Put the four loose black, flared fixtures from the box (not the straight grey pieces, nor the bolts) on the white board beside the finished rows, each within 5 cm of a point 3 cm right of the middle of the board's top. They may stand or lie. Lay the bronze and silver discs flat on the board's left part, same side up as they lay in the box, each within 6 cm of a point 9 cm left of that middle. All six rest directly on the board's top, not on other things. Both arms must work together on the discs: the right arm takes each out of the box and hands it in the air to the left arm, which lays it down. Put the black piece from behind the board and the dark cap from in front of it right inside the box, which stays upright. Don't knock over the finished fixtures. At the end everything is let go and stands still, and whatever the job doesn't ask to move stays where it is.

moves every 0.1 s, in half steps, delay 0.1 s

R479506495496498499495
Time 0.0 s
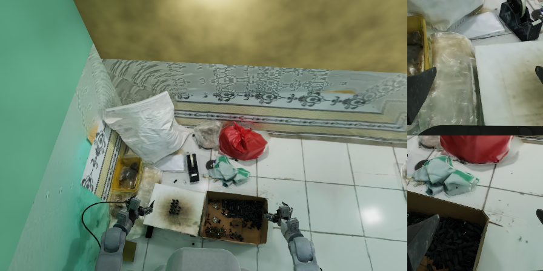C560 R589835345483559579598500521102e598769197 L423835353525559577595499470101e407776205

R458512490491496497495
R425516485489492496489
R404520482487492496491
R392522478483490496486
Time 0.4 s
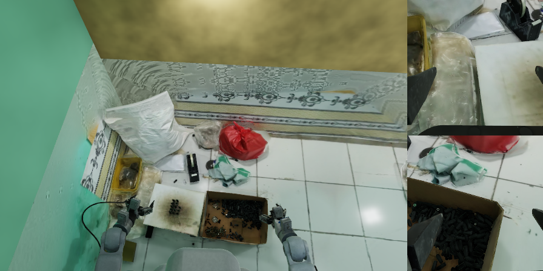C560 R579839341483566574597498524093e598769198 L423835353525559577595499470101e407776205

R392520480483490496490e506512525
R411514487489492496489e512508527
R429512486491492497494
R440512489491494497492
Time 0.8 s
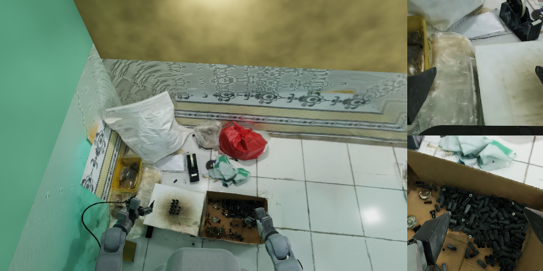C560 R561844337482574565596498529079e598772202 L423835353525559577595499470101e407776205

R440510491491494497495
R440510491491494497492e550490553
R446510490491494497495e575476572
R450510489491492495493
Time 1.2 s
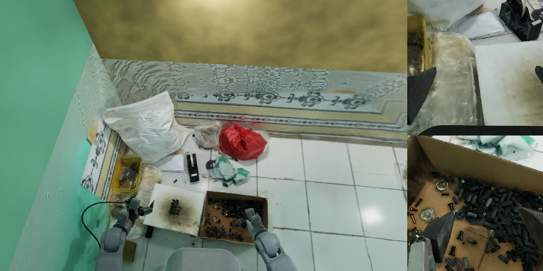C560 R550847334481579559595499532070e602773209 L423835353525559577595499470101e407776205

R444510488491492497495
R425516485489492496488
R408524479485490494491
R402534478483486492487e513504640
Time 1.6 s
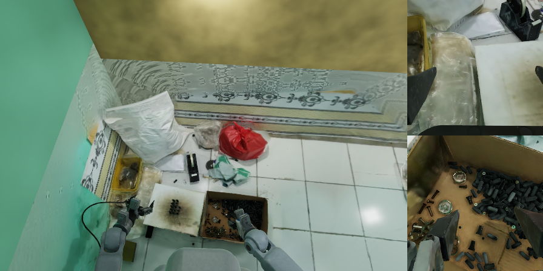C560 R537850331481584551594500535060e610771226 L423835353525559577595499470101e407776205

R409542483484486490491e492512635
R431556496487490492491
R448568502487492496495
R479586509489494494500e471512563
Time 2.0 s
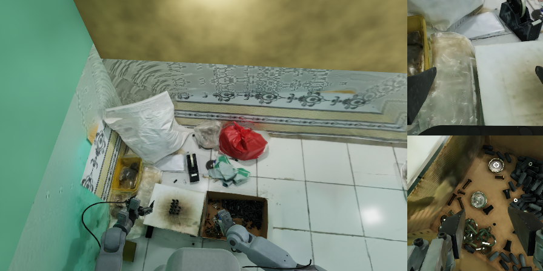C560 R518862328481590539590500543046e608774250 L423835353525559577595499470101e407776205

R490594514491494495500e473508563
R500582516493496495500
R502570512495498495500
R499538508
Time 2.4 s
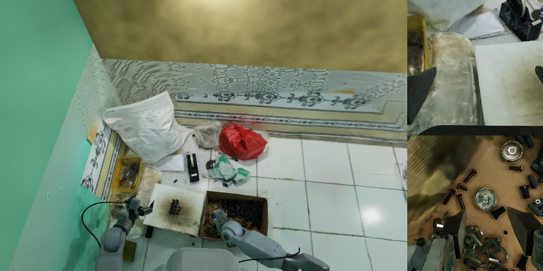C560 R517876330482592534589500546046e603776259 L423835353525559577595499470101e407776205

R500514502e501494520
Re507490517
R505500505
R506502501
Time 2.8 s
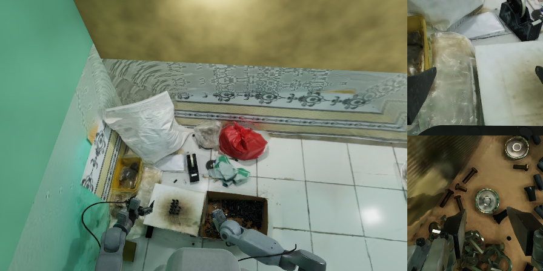C560 R516879331483593533589500546046e601777262 L423835353525559577595499470101e407776205

R504500499
hold
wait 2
R500506502
R499512504
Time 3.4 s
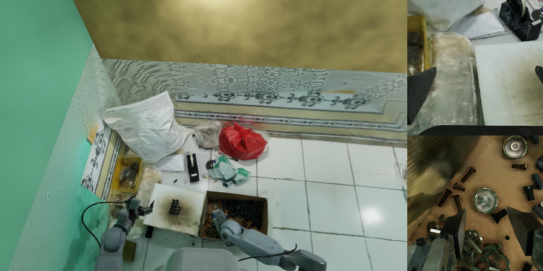C560 R517880331483593533589500546046e602776263 L423835353525559577595499470101e407776205

R497514507e501488532
R493514507e502484540
R502514512
R501516508
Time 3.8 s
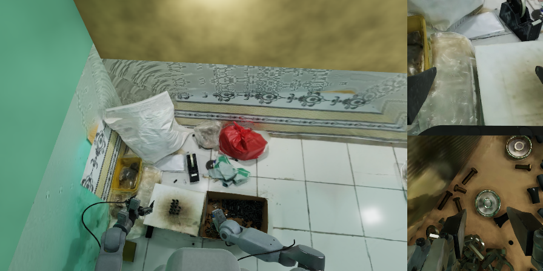C560 R516883332483593533589500546046e601775267 L423835353525559577595499470101e407776205

R495514507
R495510505e499486533
R497510507e500484538
R500510512
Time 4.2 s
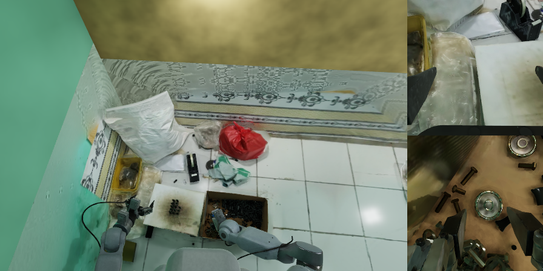C560 R515885332483593533589500546046e600774270 L423835353525559577595499470101e407776205

R498514510
R493512505
R498510502e497490523
R498510502e500488524
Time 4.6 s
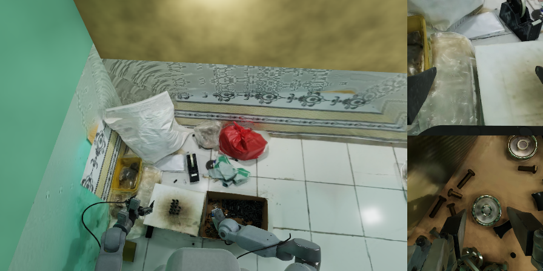C560 R515887333483593533589500545046e599773273 L423835353525559577595499470101e407776205

R501508504
R498508502
R500500500
hold
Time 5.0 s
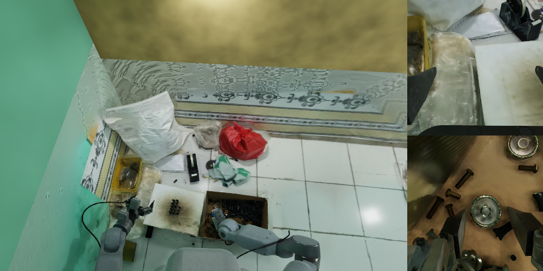C560 R515888334483593533589500546046e599772276 L423835353525559577595499470101e407776205

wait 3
R498500500
R496498501
R496500501500500500460
R496500501500500500460
R496500499498500502465e499490520
R496500499498500502468e499486522
